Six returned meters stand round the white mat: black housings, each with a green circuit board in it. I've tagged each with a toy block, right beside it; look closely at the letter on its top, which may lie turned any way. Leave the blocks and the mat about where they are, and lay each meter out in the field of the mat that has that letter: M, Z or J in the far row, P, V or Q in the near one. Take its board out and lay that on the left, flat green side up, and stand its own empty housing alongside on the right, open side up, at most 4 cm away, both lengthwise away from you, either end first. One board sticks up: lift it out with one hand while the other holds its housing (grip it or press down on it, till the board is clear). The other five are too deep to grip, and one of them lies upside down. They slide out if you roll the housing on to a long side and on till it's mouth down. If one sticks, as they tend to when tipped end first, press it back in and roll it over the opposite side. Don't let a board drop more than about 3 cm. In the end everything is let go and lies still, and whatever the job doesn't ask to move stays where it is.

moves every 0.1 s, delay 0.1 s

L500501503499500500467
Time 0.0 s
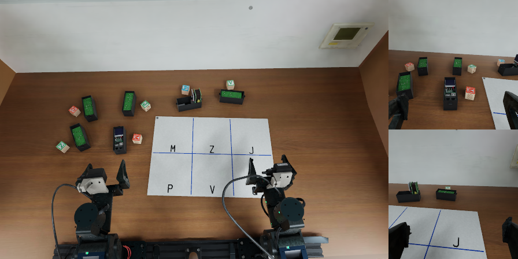C564 R553682314492507599600501507096 L429685312491509599599495510088

L500501506497500500467
L499504515493501500483
L499504522490502500500
L499503534485503500500
L499495543484504501500
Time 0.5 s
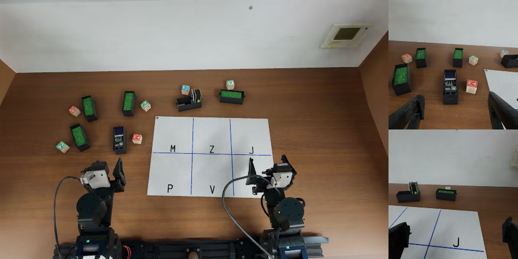C564 R553682314492507599600501507096 L429692318491525596599496510063

L499492556482505501500
L499493564480506501500
L498494573477506501500
L497497576475507501500
L497495579477507501500
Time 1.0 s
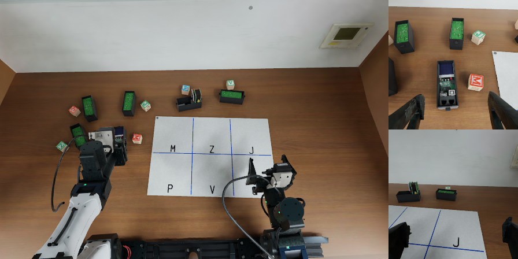C564 R553682314492507599600501507096 L429699344497568574600500505063

L497495579478507500500
L497499573482507500500
L497503569486506500500
L498510556491505500500
L499515546496504500500
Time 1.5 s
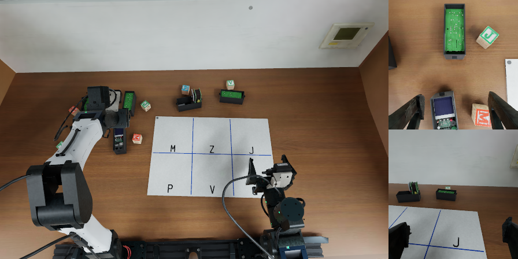C564 R553682314492507599600501507096 L428704369500587550600501499063

L501513531
L501509522
L501501515
L501495514503502500500
L501492514504502500500
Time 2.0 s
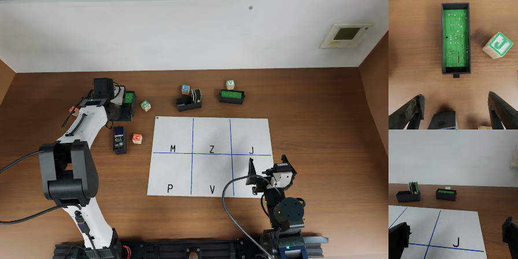C564 R553682314492507599600501507096 L428709372500588547600501499063

L501493513504501500500
L500495511503501499500
L500495511503501499500
L500495511503501499500
L501495511503501499500
L501495511503501499500
L501496509503501500500
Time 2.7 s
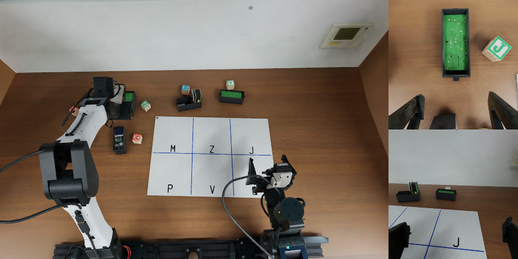C564 R553682314492507599600501507096 L428709373500588548600501498063

L501496508
L501496508
L500497508
L500497508
L500497508
L500497508
L500497507
L500497506
L500497504
L500497504
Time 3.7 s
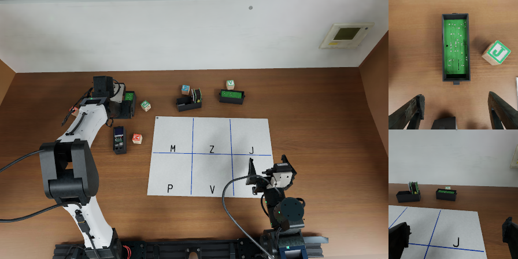C564 R553682314492507599600501507096 L428708375500587549600501498063

L500498503
L500498503
L500499503
L500498503
L500498503
L501498503
L501498503
L500499502
L500499502
L500499502
L500499502
L500501505
L500504507
L500513512
L500520515500499499500
L499527517
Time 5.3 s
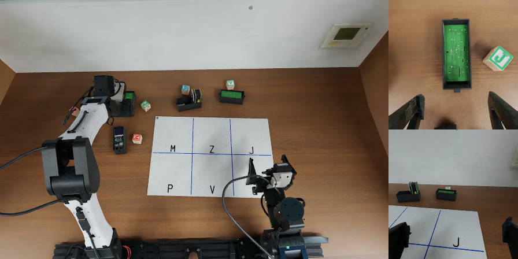C564 R553682314492507599600501507096 L427713379500586550600501498063

L499530517
L500526516
L500522514
L500514511
L500508508
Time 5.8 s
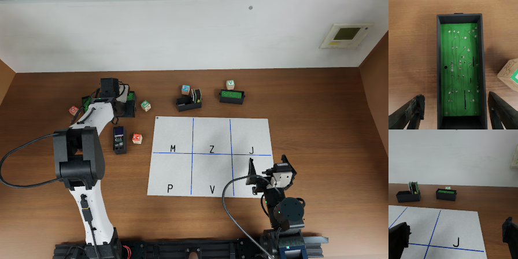C564 R553682314492507599600501507096 L427723384500587549600501498063

L500503505
L500500504
L500499503501498500463
L500499502501498500464
L500500501500498500482
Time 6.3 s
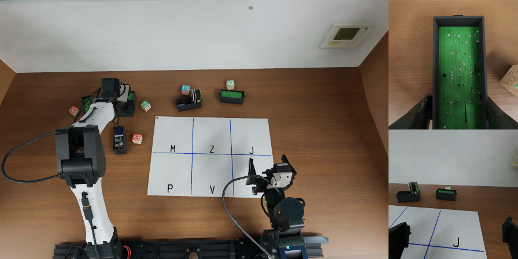C564 R553682314492507599600501507096 L428724385501587550600500498041

L500501501500498500487
L499501501500498500487
L499501501500498500487
L499494500
L499487500
L499468499
L500451499
L507440495503499495490
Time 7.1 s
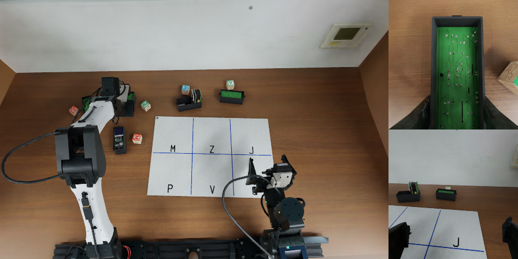C564 R553682314492507599600501507096 L428722382502590544600499498041

L515430493506499490490
L532431485507501479490
L546438477506502470490
L559450464503503461490
L566464452498504456490
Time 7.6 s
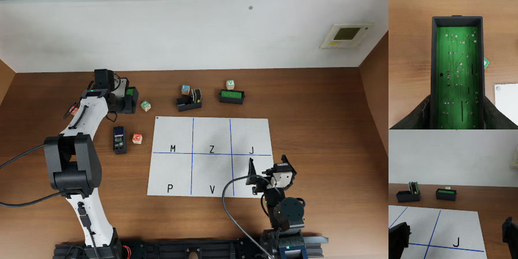C564 R553682314492507599600501507096 L440705374527585545596472496041

R497500501499499503500 L570468448496505453490
R493500503497498506500 L573463448497505451490
R484501507493495514500 L574457448497506451490
R474498511491492522500 L575455446496507450490
R466493514489491530500 L571457445494508452490
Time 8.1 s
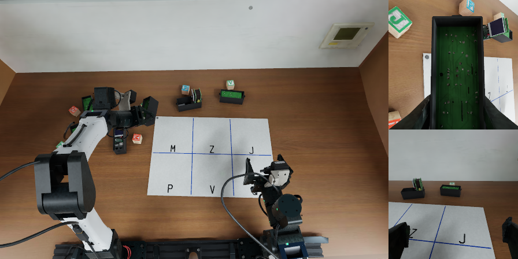C564 R547686317484516597598514513096 L463697358569558543567426492041

R461486516488490537500 L566462443491508454490
R458484517487489541500 L558466445488509458490
R456485518485488542500 L551471446485509462490
R453486518484487543500 L543476450484508467490
R451485517484486544500 L538481453482508470490
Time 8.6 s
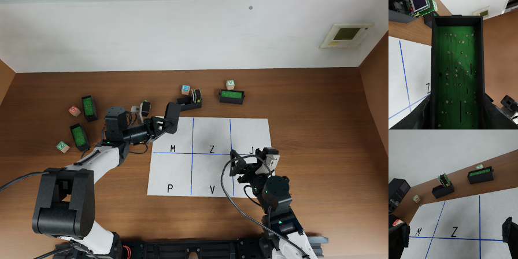C564 R534686324466522591582554518096 L482686344590521539528405484041

R450486517484485544500 L532486460481507475490
R449486516483484543500 L527492466480507479490
R449488516481484543500 L519503475480505485490
R449489515481483542500 L513507482482503490490
R449487517482484541500 L507506489487501494490
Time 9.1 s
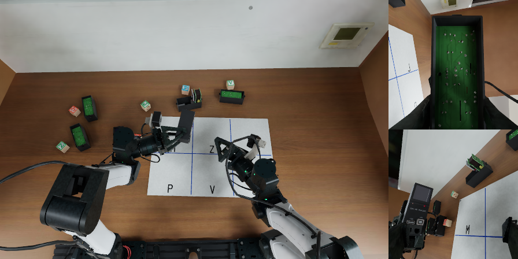C564 R517685332441514580540590514096 L491680334595500530502400492041

R450490517481484538500 L504504492491500497490
R451492520483487530500 L502504494494500498490
R453492524487490524500 L502504494496500499490
R459490526492494516500 L502504494497500500490
R464490527496497510500 L502504494497500500490
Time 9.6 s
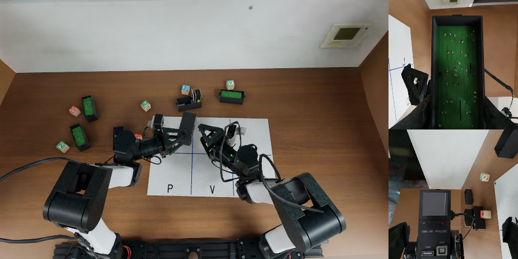C564 R499685341428503569505600500096 L492680333595498530499400498041

R474489521499499506500 L502503494
R482491517500500504500 L502503494
R490494512 L502503494
R494495509 L502503494
R495495506 L502503494
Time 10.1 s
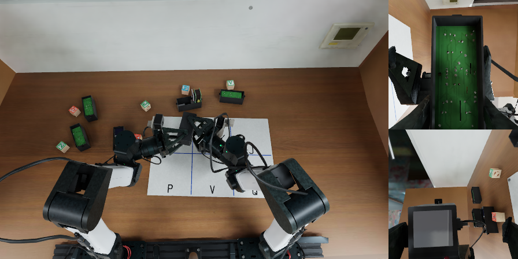C564 R493684345426501567500600499096 L492681333595499530499400498041

R495495506 L502502495
R495495506 L501500497
R495495506 L500498499
R495495506 L500497499
R495495505 L500497499
R495495505 L500497499
R495495505 L500497499
R495495506 L500497499
R495495506 L500497499
R495495506 L500497499
R495494505 L500497499
R495494505 L500497499
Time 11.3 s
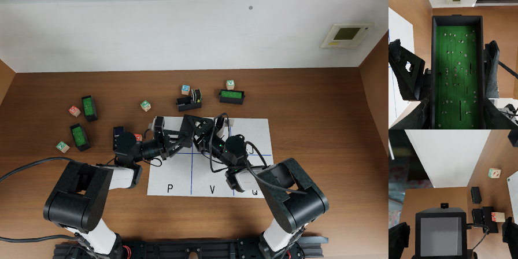C564 R492684346426501567500600499096 L492682332595500530499400501041

R497496504 L500497499
R497497504 L500496499
R497497504 L500497499
R497497504
R497496504
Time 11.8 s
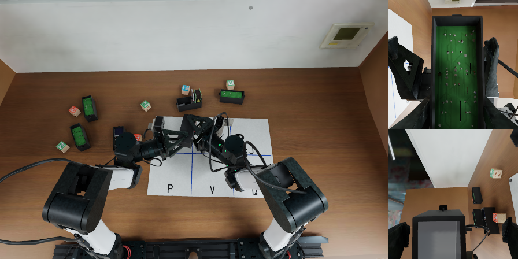C564 R492684346426501568500600499096 L492681332595499530499400500040

R497496503
R498497502
R499498502
R499498502
R499498502500500500460
R499498502500500500460
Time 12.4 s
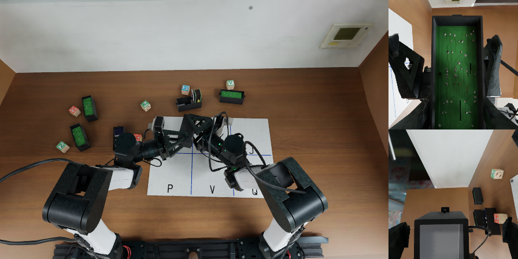C564 R492684346426501568500600499076 L492681332595499530499400500041

R499497502501500500460
R499498501501500500469 L501498501
R500500500500500500480 L501496501
R500502500500500500487 L501495500503501500490
R500502500500500500487 L501495500503501500490
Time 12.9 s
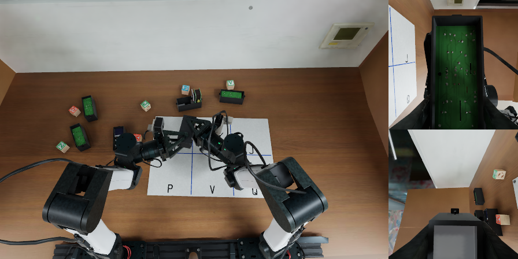C564 R491682347426500568499600500040 L492683332595501531500400503041

R500502500499500500487 L501495500503501500490
R500502500 L501495500503501500540
L500495500503501500540
R503501497 L495497499502501500526
R506499494 L490501498
R511507490501499499490 L477503494
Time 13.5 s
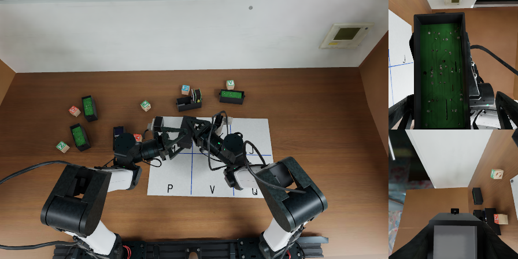C564 R492684346426501567500600498040 L491680331595499530499400499080

R516513486501497499490 L465505490500500502500
R515531488501492496490 L460507489500499506500
R514550492500489493490 L462506489502500509500
R508564495498486487490 L472505490506501513500
R502563493499485483490 L479505492510502516500
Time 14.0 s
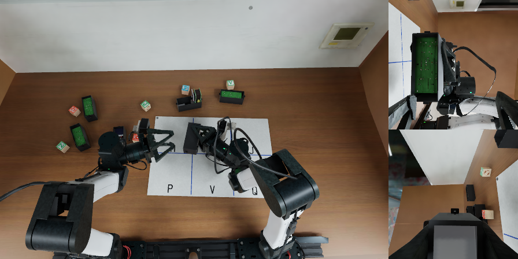C564 R496702344421510561507600493040 L478683327594511532509401508080

R499544494502487480490 L482499498516502521500
R497529498505489479490 L480491504523501524500
R498508503509492483490 L475490508527500530500
R498493506512495488490 L470494511527499536500
R498482507513496494490 L465498513528499542500
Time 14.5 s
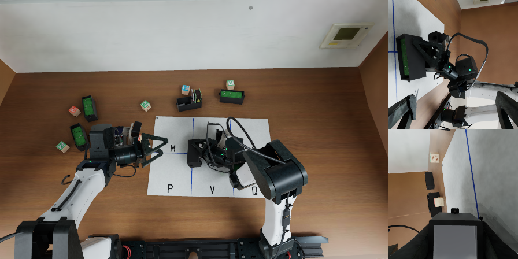C564 R497719341421534551532594487040 L471681324587538532541409498080

R498478509512498498490 L461500514527499546500
R499480509510499500490 L458502513525498548500
R500482507508499500490 L455504513522496550500
R500482507507499501490 L453505511519495551500
R499482507507499501490 L452505510516494551500
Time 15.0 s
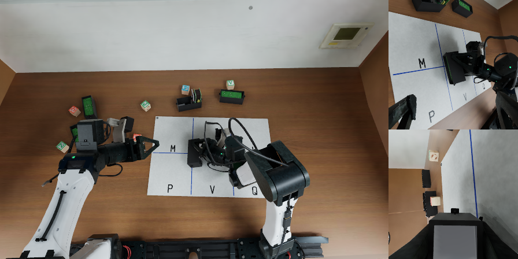C564 R497718341421534551535593491040 L458680325554567550583450476080

R498481507507499501490 L456505508513494548500
R499481507507499502490 L458504507511494544500
R499481507507500502490 L465504506507494534500
R499481506507500502490 L471505504503494526500
R499481506507500502490 L481507503500495516500
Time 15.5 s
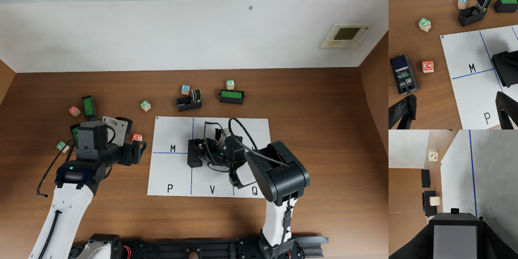C564 R497718341421534551535593491040 L447679327522574563597493475080

R499481507506500502490 L487508502498497509500
R499481507506500502490 L492507501498498505500
R499481507507500502490 L495507501497499503500
R499481507507500502490 L496507501497498502500
R499481506506499502490 L497507501497498501500
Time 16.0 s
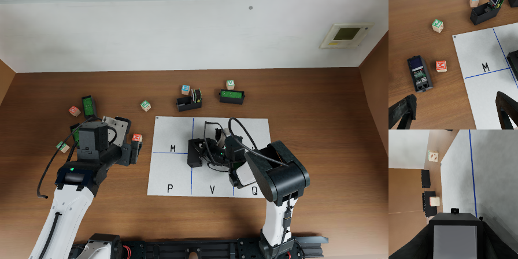C564 R497718341421534551535593491040 L445679327516575565597500477080

R499481506506499502490 L497507501497499501500
R499481507507499502490 L497507501497499501500
R499481506507499502490 L498507501497499501500
R498481506507499502490 L497507501497499501500
R498481506506499502490 L497507501497499501500
R499481506506499502490 L498507501497499501500
R499481506507499502490 L497507500497499501500
R498481506507499502490 L497507501497498501500
R497478508508499499490 L498507501497499500500
R496476511508499496490 L498507501497499500500
R492472517511500488490 L498507500497499500500
R488467522514500480490 L497507501497498501500
R483469522514499470490 L497507501497498501500
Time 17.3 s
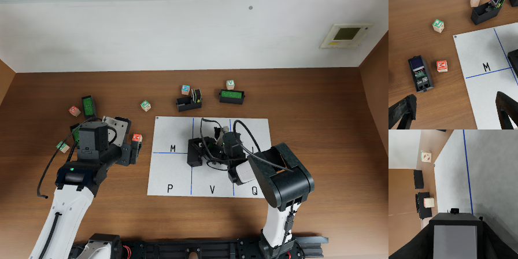C564 R495719342428551548551585487040 L445679327515575565597500477080

R482472524515499464490 L497507501497498501500
R482475523515499460490 L498508500497499500500
R483478521514499457490 L498507500497499500500
R485476520514500457490 L499507500497499500500
R486477521513500457490 L498507501497499500500
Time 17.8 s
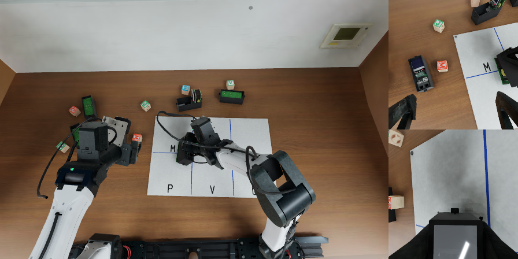C564 R487715343458580544587549493040 L445679327515575565597501477080

R494479519511502465490 L498507501497499500500
R500476518510502474490 L498507500497499500500
R510471516509503495490 L501507501497498497514
R515470514508503512490 L504508501497497494514
R522475505506502527490 L513508503498495484508
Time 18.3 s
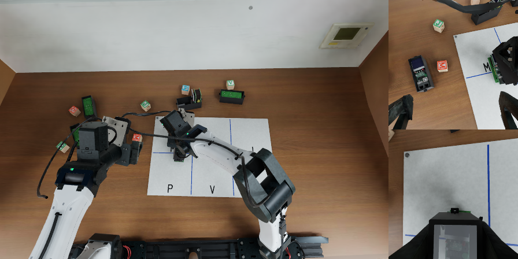C564 R484710347480584550597526496040 L445679327515574565597500477093

R531477500503501537490 L522510503498494475500
R529483495500498542490 L531513500496493465500
R523489489497495544490 L537514499495492458500
R511487490494492545490 L541513498495491454500
R502482494493490545490 L542514497493492452500
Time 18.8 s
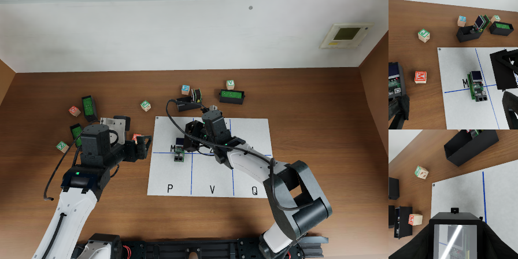C564 R497703351444557560570571498040 L455679331535559573592465484094

R490468505493488546490 L541515495491492451500
R483467511491486546490 L540515495489492451500
R482472512488485542490 L538517495488492451500
R483468516488486539490 L535520496487492452500
R487469513490489530490 L532527498484493455500
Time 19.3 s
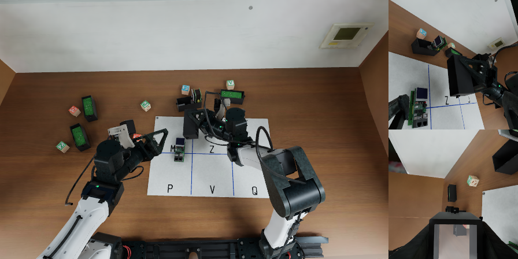C564 R491686361415509552514599506040 L474675332559520578552416482094

R493477509491491521490 L528530500482492457500
R498489503492494512490 L523530505482491461500
R501494502495497507490 L520530509483490464500
R503495502497498504490 L518529518484491472500
R503495503 L518528525485492479500
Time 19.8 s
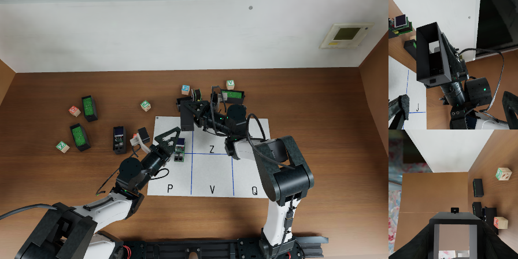C564 R489683362412501547500600498040 L487680334560499580509401492094

R504496503 L516519533489493487500
R504496504 L517506537494494492500
R504496504 L511503530496496495500
R504496504 L508507522496497498500
R504496504 L504512513496498500500
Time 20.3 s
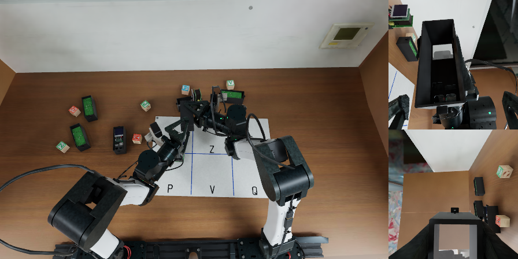C564 R489683362411501546500600497040 L493680344556497583500400496094

R504496504 L502513509496499500500
R503496503 L502512506496499500500
R502497502 L502511505496499500500
L501510505497499500500
L501510505497499500500
